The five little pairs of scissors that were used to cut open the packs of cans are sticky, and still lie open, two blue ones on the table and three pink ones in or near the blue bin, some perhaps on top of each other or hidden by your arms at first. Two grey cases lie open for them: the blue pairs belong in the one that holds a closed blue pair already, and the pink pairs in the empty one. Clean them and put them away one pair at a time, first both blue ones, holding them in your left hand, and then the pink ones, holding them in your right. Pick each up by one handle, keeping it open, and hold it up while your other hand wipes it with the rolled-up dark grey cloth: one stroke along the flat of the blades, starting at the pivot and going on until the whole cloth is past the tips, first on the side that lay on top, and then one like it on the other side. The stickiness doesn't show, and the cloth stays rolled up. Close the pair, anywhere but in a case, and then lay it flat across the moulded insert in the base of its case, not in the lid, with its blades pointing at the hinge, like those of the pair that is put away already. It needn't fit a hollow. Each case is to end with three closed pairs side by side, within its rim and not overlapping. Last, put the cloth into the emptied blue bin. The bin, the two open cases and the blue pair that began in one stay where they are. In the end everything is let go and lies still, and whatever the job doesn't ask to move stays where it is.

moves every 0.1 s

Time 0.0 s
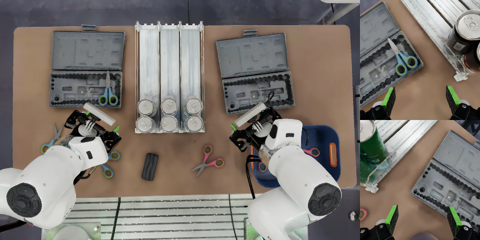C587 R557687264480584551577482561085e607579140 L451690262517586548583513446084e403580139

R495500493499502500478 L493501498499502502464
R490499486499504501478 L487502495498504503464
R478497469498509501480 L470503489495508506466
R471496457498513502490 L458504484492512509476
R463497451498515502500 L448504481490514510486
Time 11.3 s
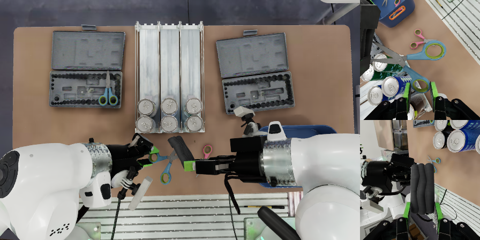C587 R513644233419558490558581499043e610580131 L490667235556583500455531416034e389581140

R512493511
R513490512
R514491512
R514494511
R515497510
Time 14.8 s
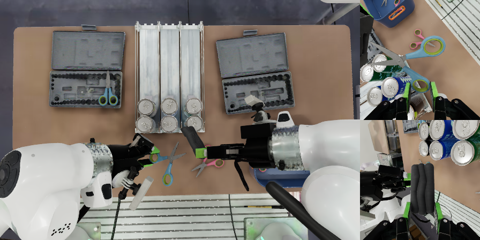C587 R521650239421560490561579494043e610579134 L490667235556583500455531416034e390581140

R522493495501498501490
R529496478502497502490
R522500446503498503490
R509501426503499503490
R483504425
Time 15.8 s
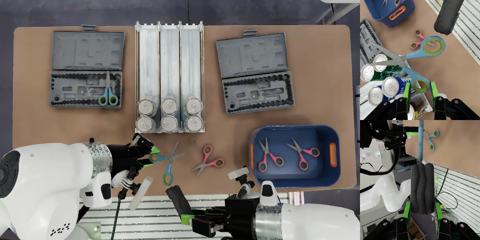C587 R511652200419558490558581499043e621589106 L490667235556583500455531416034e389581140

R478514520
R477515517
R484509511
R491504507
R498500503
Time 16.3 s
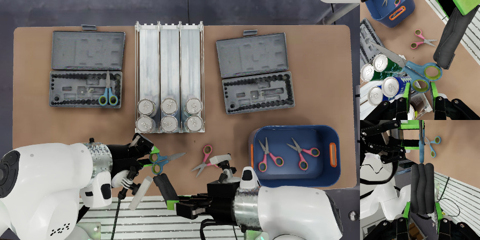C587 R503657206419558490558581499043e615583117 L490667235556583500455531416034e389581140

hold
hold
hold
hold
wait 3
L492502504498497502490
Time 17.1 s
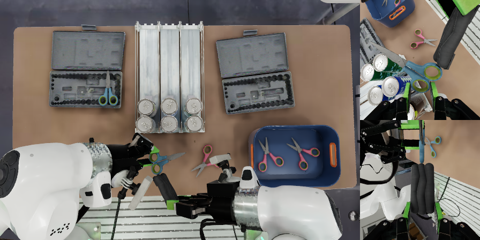C587 R503657207419557490558582499043e615583117 L490667235556583500455530416034e390581140

L485505508496494504490
R503494505 L466509520492487509490
R506488510 L454512529489480513490
R513478520499500501490 L446514535488477515490
R517473526498500502490 L448515534489476515490
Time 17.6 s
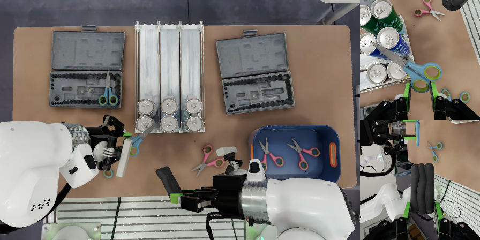C587 R506651213418556491557582499043e615583119 L468673247540592500483507402034e394581142

R519470530498501503490 L449518535490476515490
R518472528498501502490 L449519536491476515490
R517472527498500501490 L451521537493475515490
R518471527498500501490 L452523537494475515490
R519471529498500502490 L454525537495475514490
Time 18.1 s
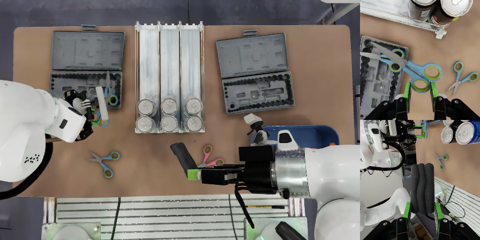C587 R515635230415552491553585495043e613581126 L441685264516599498530493405034e403582155

R518472527498500502490 L454526539496475514490
R516472526498500502490 L457527537498477513490
R516473525498501502490 L461528534499479513490
R512482517 L477525520500488507490
R508489510 L492522508500496503490
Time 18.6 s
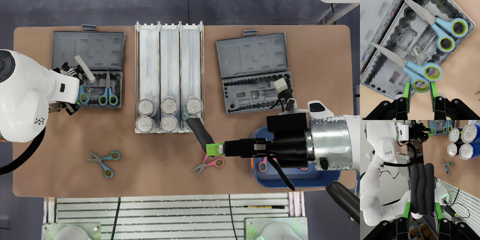C587 R522623243413549491549587492043e612579134 L422699278498600496561498421034e411586170

R502496503 L502511501
R501498500 L500504502
R501500498 L500499502
R502500498
R502500498
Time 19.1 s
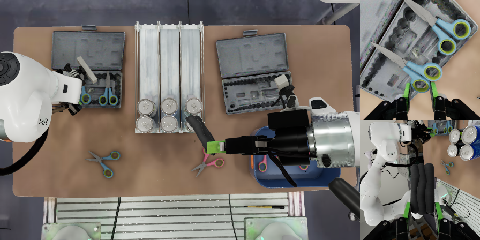C587 R522622244413549491550586492043e612579135 L422700278497600496562499421034e412587171

R501500498
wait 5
L500502500
L500504500
L500508499
L500511499501501500490
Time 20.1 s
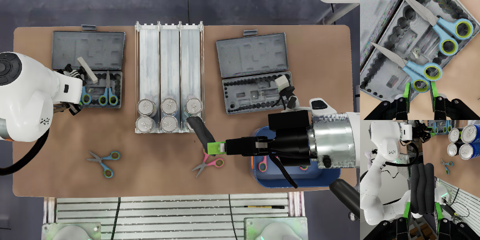C587 R522622243413549491550586492043e612579134 L422702278497600496562499421034e412587172

L500513498
L501512498
L501507499501500499514
L500504500501500500510
L500501500501500500510
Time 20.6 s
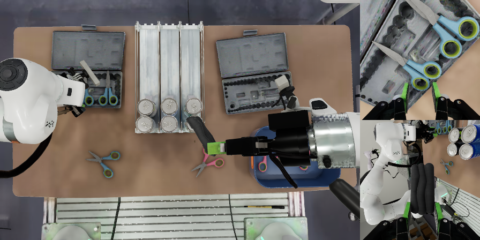C587 R522622243413549491550586492043e612579134 L422707277497600497562499421042e413587173

hold
hold
hold
hold
hold
hold
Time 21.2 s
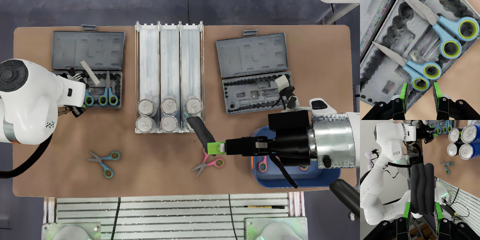C587 R522622243413549491550586492043e612579134 L422707277497600498562500421043e412587171

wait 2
L500487498
L501475497500499500500
L508476474500490500505
L516489454500482500505
L522500441501479500500
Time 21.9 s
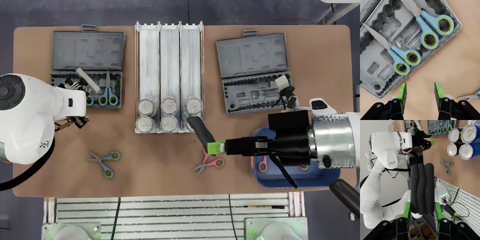C587 R522622243413549491550586492043e612579134 L428699265498600497575500434049e406583160

L520500443502477500500
L518499443501477500500
L520499442501478500500
L520499442501478500500
L520499442502477500500
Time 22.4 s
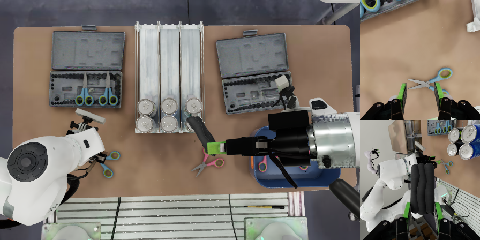C587 R522622243413549491550586492043e612579134 L440698234499600498596500473049e394581138

L519500445501478500500
L518500448501480500500
L513500464500486499500
L508499477500491499500
L502499492500496499500
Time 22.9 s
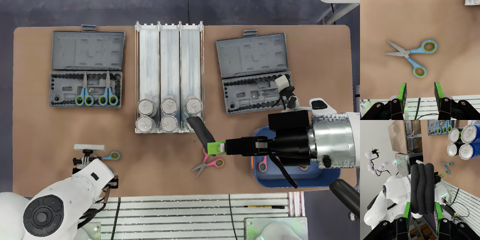C587 R522622243413549491550586492043e612579134 L447698215500600500600500500049e388584123

L501500497
hold
hold
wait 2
L500506500
L500512500
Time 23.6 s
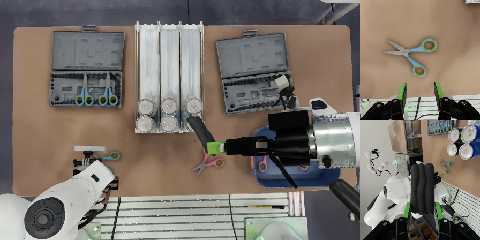C587 R522622243413549491550586492043e612579134 L447699214500600500600500500049e388583123

L499524500499499500500
L499530501
L500526501
L501519501
L500512500
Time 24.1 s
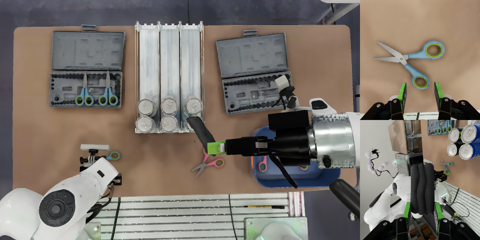C587 R522622243413549491550586492043e612579134 L447711214500600500600500501049e393581130

L500511500
L500508500500500500460
L501504501500500500460
L501502500500500500460
L500501500500500500465
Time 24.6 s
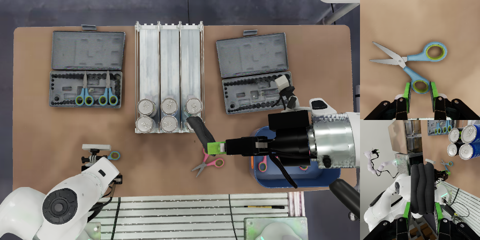C587 R522622243413549491550586492043e612579134 L447714214500600500600500501034e394581132

L500501500500500500467
L500501500500500500467
L500501500500500500467
hold
L500493500
L500486500
L500466500
L500452499
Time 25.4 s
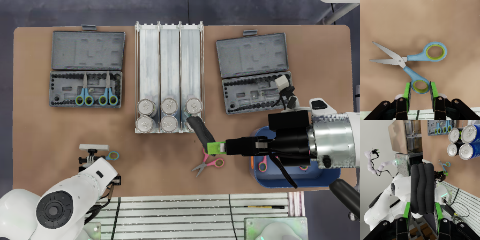C587 R522622243413549491550586492043e612579134 L447705215500600500600500500034e391582128

L506451501499509498490
L511459503499517496490
L521472508500527492490
L527476510502536489490
L530480511504539487490
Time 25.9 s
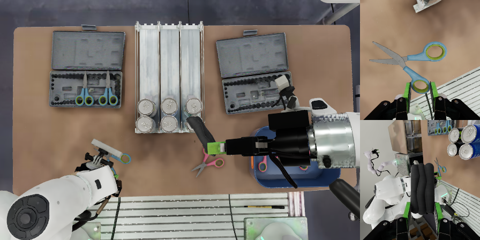C587 R522622243413549491550586492043e612579134 L457687219513599501588489453034e383584125

L530481513505541488490
L531481513507541488490
L532481514509540488490
L531482513511539487490
L531482513512539487490
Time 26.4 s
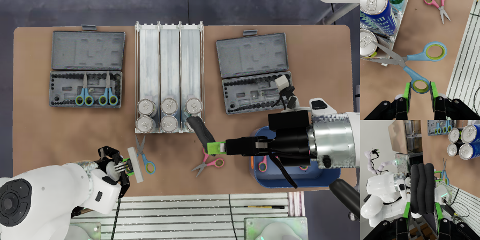C587 R522622243413549491550586492043e612579134 L473678227535594501526492404034e379584136

R494505495 L532481513514539487490
R488511489 L532481513516538487490
R481519483 L530482513517535488490
R479523480 L528483513517533488490
R481523481 L521487509513523491490
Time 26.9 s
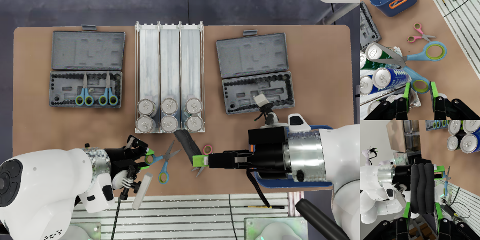C587 R515631235414550490550586492043e612580131 L488668234553585501462525411034e376585147

R484520484 L514491505508514494490
R490513490 L506496502504507498490
R493508494 L502497500
R497502498
hold
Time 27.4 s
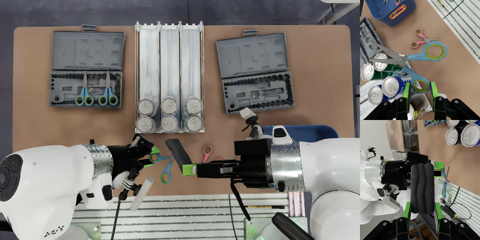C587 R511636231414550491550586492043e613580129 L490667235556583501456531416034e376585149

hold
hold
hold
hold
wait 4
R495507498502498497490
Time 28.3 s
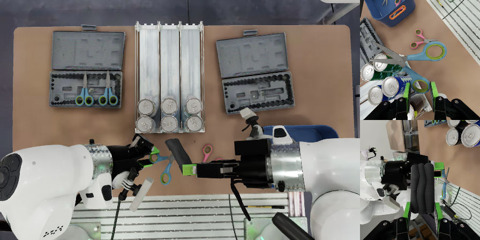C587 R511636231414550491550586493043e613580129 L490667235556583501455531416034e376585149

R489513496505496494490
R486520491505496493490
R486520488503498494490
R492519489501499497490
R495516491
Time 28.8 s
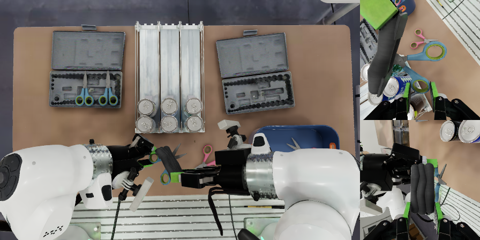C587 R505646225419558490558582501043e611580129 L490667235556583501455531416034e376585149

R500510495
R502508498
R501502499
R501502500
R503500501
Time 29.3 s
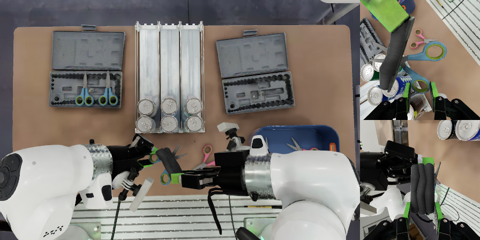C587 R505648224419557490557582501043e611580129 L490667235556583500455531416034e376585149

R504499503
R506498505
R507498506
R508498506
R507499506
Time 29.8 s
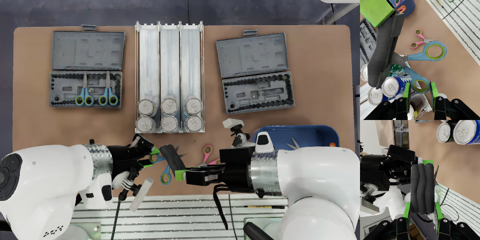C587 R508647227418557490557582501043e612580129 L490667235556583500455531416034e376585149

R507499507
R508499507
R509498508
R509498508
R510498509
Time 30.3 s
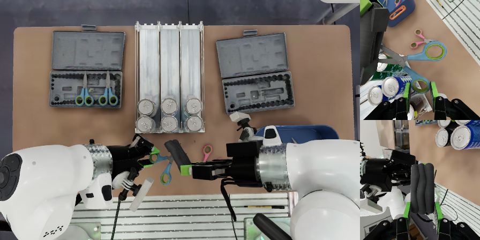C587 R511645230418557490557582501043e612580130 L490667235556583500455531416034e376585149

R510498510
R512496511
R512494511
R513490511
R515490512
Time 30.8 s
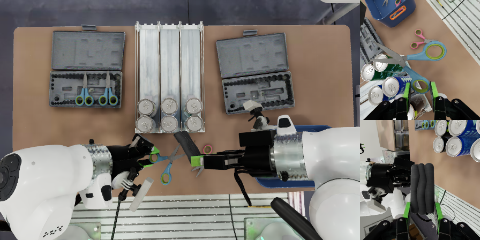C587 R517641236418557491557582501043e611579132 L490667235556583501455531416034e375585149

R515493511
R515497510
R516511506498501499490
R518522502497502498490
R511533490497501497490
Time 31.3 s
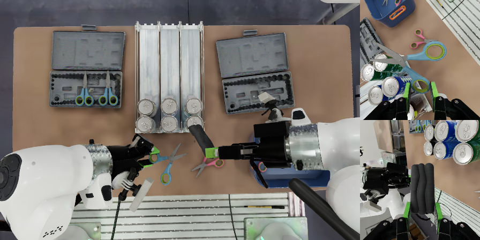C587 R525646239419558490559581497043e611579133 L490667235556583501455531416034e376585149

R503534483498501497490
R491529479
R483522479
R476515481
R475511483
